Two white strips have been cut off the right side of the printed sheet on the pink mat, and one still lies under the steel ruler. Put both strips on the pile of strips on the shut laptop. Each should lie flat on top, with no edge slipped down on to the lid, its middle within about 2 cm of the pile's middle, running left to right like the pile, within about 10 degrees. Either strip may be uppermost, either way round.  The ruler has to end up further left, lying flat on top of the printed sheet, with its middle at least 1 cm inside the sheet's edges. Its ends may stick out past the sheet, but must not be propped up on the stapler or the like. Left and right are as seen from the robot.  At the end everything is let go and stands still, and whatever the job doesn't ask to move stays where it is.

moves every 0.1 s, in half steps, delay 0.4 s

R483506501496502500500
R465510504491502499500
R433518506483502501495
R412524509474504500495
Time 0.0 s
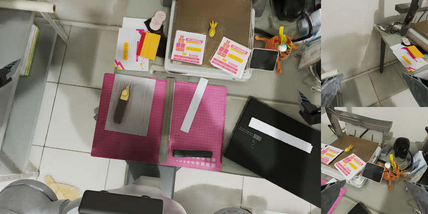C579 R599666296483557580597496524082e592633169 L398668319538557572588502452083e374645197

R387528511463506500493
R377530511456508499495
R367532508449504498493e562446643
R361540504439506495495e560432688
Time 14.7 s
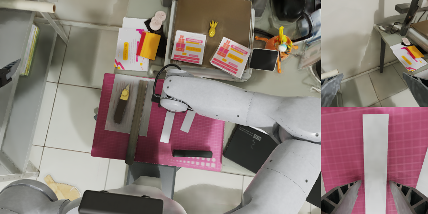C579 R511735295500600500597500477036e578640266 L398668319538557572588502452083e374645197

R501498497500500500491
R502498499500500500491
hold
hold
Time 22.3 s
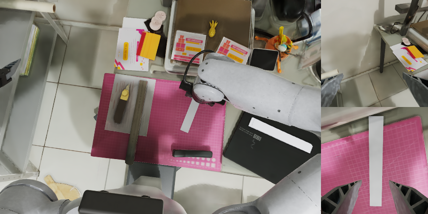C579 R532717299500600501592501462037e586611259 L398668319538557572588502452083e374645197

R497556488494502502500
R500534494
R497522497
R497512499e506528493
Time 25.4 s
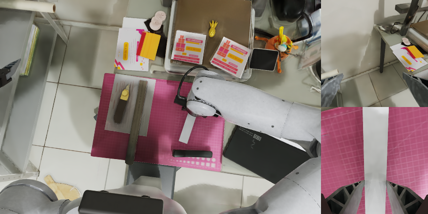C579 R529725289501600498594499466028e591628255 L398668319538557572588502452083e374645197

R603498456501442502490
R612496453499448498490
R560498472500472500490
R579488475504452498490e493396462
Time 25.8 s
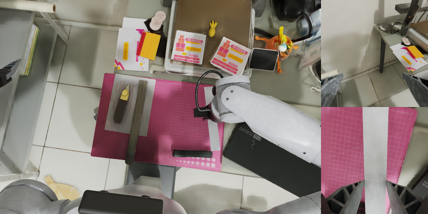C579 R545714283500600500599500513028e602623236 L398668319538557572588502452083e374645197

R612484466505432496490e482370453
R641484447503420497490e461338460
R668484429498410494490e444326469
R683482414494414492490e439344474
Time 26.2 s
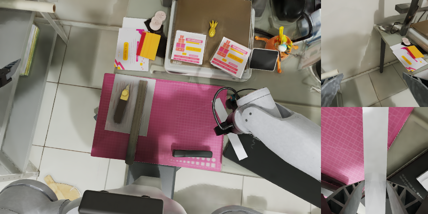C579 R557716275498600499591502541028e605618222 L398668319538557572588502452083e374645197

R684480405491426489490e444376476
R645478426493456488490e460422482
R586484466498484490490
R532494493501492497490
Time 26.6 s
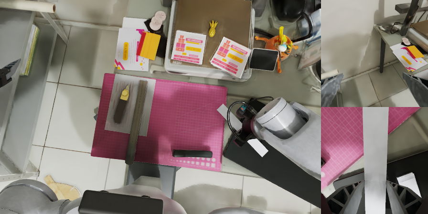C579 R571717272495600505568500574028e601600219 L398668319538557572588502452083e374645197

R513496501
R504496505
R502496506
R502496506
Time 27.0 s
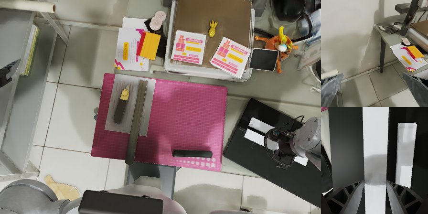C579 R593715259500600500543500590028e594586217 L398668319538557572588502452083e374645197

R502496506
R502498504
hold
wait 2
R516510517
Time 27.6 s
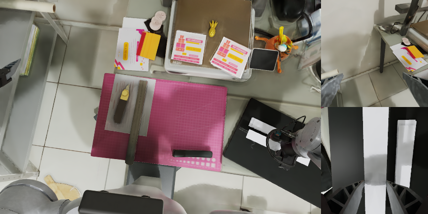C579 R594715260500600500543500590028e594586217 L398668319538557572588502452083e374645197

R528522531
R538544543
R544558549
R530560529
R509558507
R500538496
R498522494
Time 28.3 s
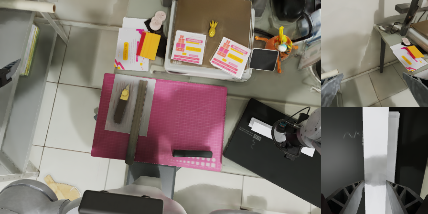C579 R602719268501600501542499591028e598593220 L398668319538557572588502452083e374645197

R498510496498502501514
R498506496500502500510
R498504496500500500506
R498502496
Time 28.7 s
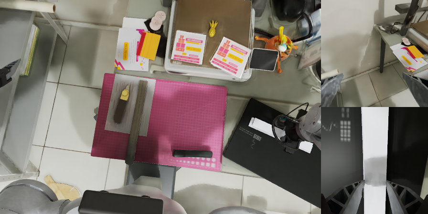C579 R604728271500600501543499590028e602602222 L398668319538557572588502452083e374645197

R497502497
R497502497
hold
hold
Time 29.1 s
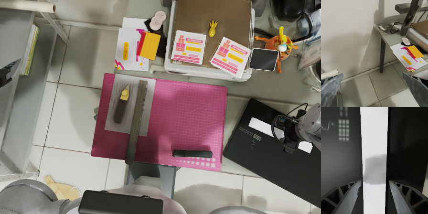C579 R605728271501600501543499590038e602603222 L398668319538557572588502452083e374645197

hold
R500480500
R500460500
R502420506502500499504
R502392506
R507382510503498497508
R507386510503498497506
R505412507503500497505
R507434506
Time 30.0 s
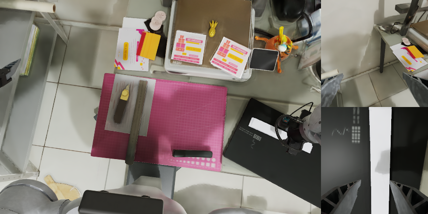C579 R603721269499600499544501590039e600597221 L398668319538557572588502452083e374645197

R503464503
R503486503
hold
hold
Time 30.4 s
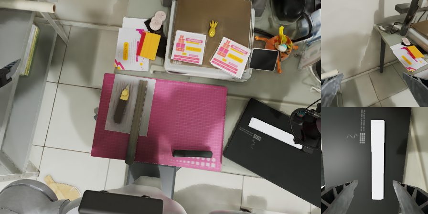C579 R603699270499600500544500590048e592582216 L398668319538557572588502452083e374645197

hold
hold
hold
hold
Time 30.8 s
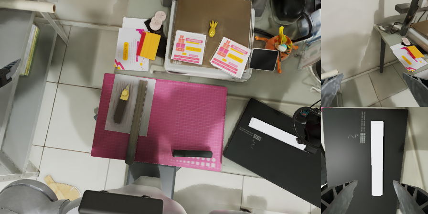C579 R603697270500600500544500590049e590580214 L398668319538557572588502452083e374645197

hold
hold
hold
hold
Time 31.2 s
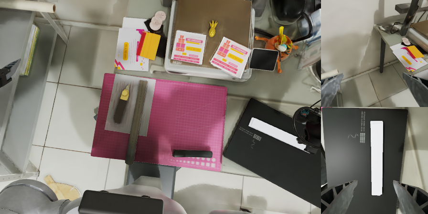C579 R604696270500600500543500590049e590580214 L398668319538557572588502452083e374645197

hold
hold
hold
hold
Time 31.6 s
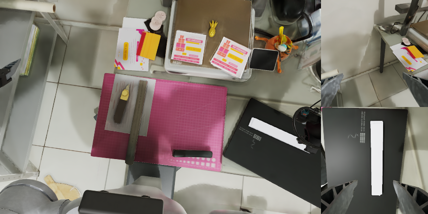C579 R604696270500600500543500590049e590580214 L398668319538557572588502452083e374645197

hold
hold
hold
hold
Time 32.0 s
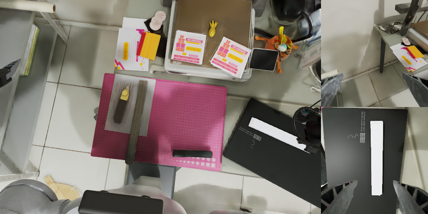C579 R604696270500600500543500590049e590580214 L398668319538557572588502452083e374645197

done
